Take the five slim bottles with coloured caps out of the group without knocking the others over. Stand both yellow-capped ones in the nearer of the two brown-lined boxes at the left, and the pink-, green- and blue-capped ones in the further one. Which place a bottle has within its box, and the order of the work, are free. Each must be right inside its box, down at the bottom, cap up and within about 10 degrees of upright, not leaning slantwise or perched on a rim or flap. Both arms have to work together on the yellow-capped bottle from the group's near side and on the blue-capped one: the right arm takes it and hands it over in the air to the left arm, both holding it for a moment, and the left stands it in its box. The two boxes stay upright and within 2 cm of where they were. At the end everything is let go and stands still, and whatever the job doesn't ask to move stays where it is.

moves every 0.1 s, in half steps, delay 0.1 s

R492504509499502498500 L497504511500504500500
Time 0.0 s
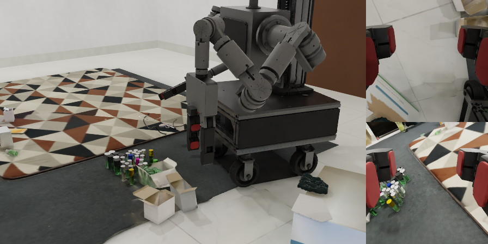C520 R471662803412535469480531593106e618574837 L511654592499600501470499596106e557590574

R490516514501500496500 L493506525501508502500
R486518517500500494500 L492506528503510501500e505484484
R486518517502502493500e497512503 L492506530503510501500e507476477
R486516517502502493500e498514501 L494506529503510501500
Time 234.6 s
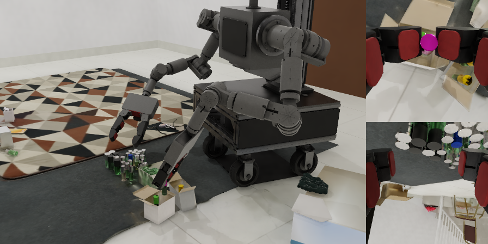C520 R420701738466557425593510465106e518624854 L474700619461588528550495587002e583613572

L499522498
L500522500
L500526500
L500528500497500499498
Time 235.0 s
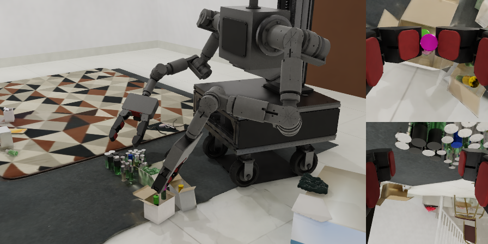C520 R420701738466557425593510465106e518624854 L474705618461588528550495587002e583614574

L500524500
L498524501
L498528501
L500526500
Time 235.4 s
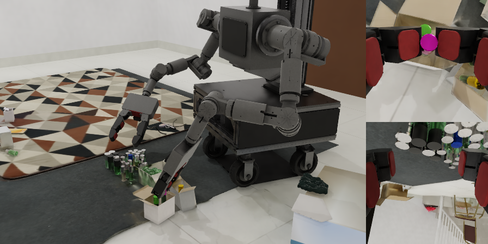C520 R420701738466557425593510465106e518624854 L473710618461588527549495587002e583615575

L500504500500500500514
L500486500500500500508
L502482499500500500515
L500482500500500500514
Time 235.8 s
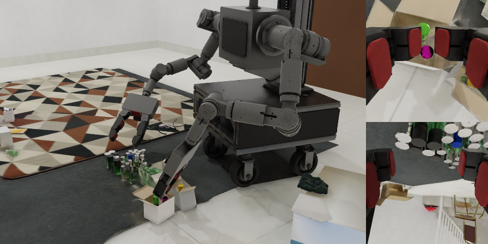C520 R420701738466557425593510465106e518624854 L474711619461588527550495587018e583616576

L502484499500500500509
L500484500500500500513
L500482500500500500514
L500476500500500500523
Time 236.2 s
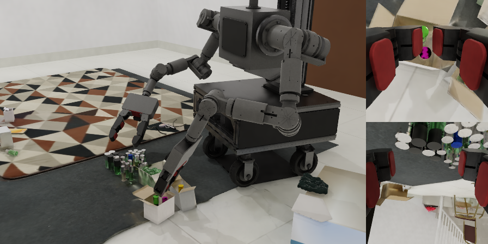C520 R420701738466557425593510465106e518624854 L474707619461588527550495586031e583615575

L500466500500500500520
L499458498500500500538
L499450498500500500540
L500446500500500500540
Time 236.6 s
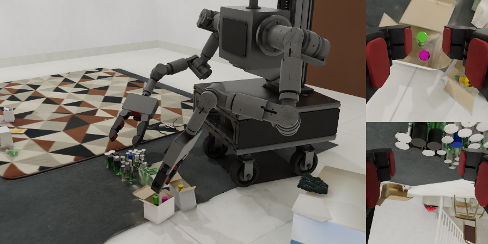C520 R420701738466557425593510465106e518624854 L474700619461588527550495586070e582613573

L500468500500500500528
L499490498500500500513
hold
hold
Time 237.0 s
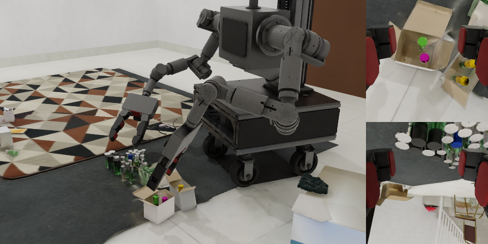C520 R420701738466557425593510465106e518624854 L473694619461588527550495586106e581611572

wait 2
L494498508499504503500
L487496519497508505500
L482494522497508505500
L480492523497508505500
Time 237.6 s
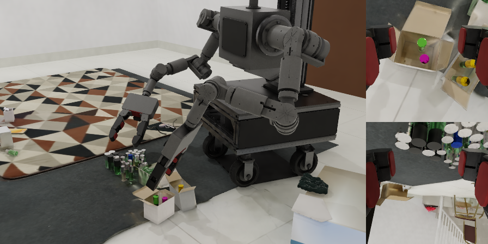C520 R420701738466557425593510465106e518624854 L472694621460588527552497585106e580611572

L481492520495510506500
L481494520495510506500
L481494520496508508500
L482494522496508508500
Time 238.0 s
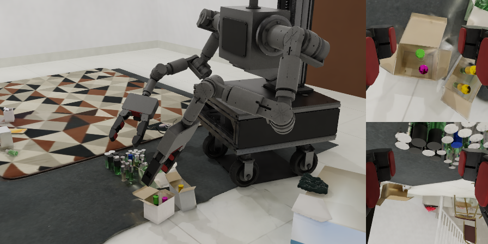C520 R420701738466557425593510465106e518624854 L468692625459587528558502582106e577611574

L482494522495510506500
L482494522495510506500
L482492522496510508500
L483494520498508507500
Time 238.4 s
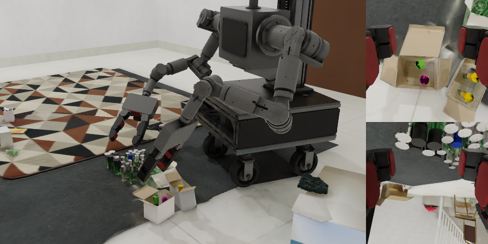C520 R420701738466557425593510465106e518624854 L465691630457586528563507577106e575611576

L483494520497508505500
L482494522495510506500
L482494524495510506500
L482494524495510506500
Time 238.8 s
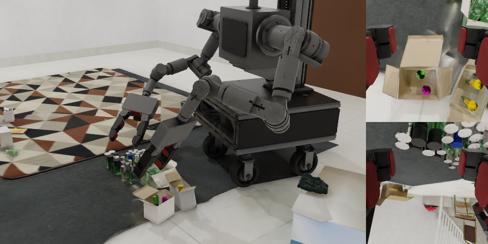C520 R420701738466557425593510465106e518624854 L461690634455585529568511573106e573612577

L484494522496510508500
L485494519496508508500
L485496519495508506500
L484496524495508506500
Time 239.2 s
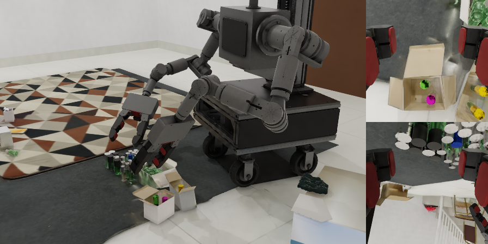C520 R420701738466557425593510465106e518624854 L458689638453583529572517568106e571612579

L485496526495508506500
L482494524495510506500
L482494522496510508500
L485494519496508508500
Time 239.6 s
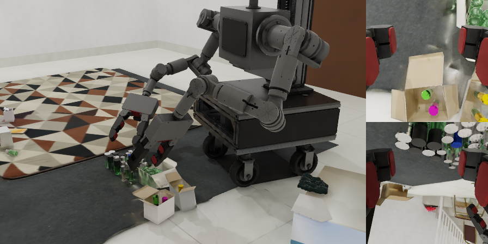C520 R420701738466557425593510465106e518624854 L454688643451582529575522562106e568612581

L485494519495508506500
L486498523495508506500
L485496526495510506500e493514525
L483496526495510506500e492516528
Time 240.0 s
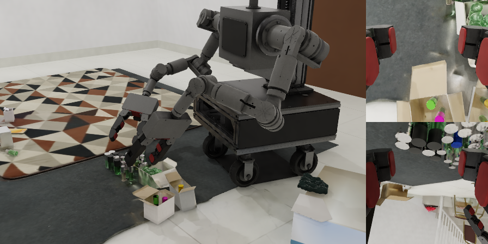C520 R420701738466557425593510465106e518624854 L451687648450581530578527557106e566613584

L485496526496508508500
L487498519495508506500
L487498519495508506500
L487496525495508506500
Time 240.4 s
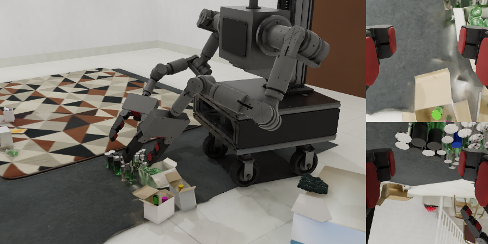C520 R420701738466557425593510465106e518624854 L448687652448580530580532551106e565615588

L485496526494508508500e496514526
L485496526494510508500e497516530
L485498526495510506500
L488498521497508505500
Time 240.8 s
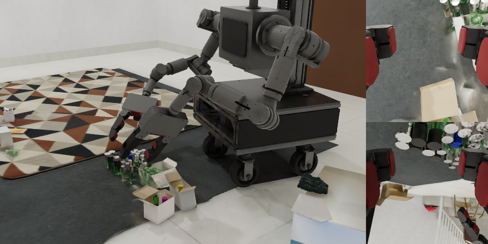C520 R420701738466557425593510465106e518624854 L445686658446578531581538544106e563617592

L489498520495506506500
L486498523494508506500e496512528
L485498528494510506500e497514530
L487498527496508508500
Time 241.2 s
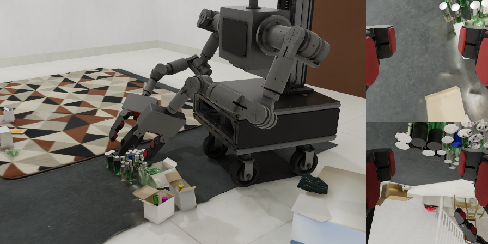C520 R420701738466557425593510465106e518624854 L442685662445577531582543538106e562618596

L487498525496508508500
L489500518495506506500
L489500520495508506500
L486498523494508506500e499512530
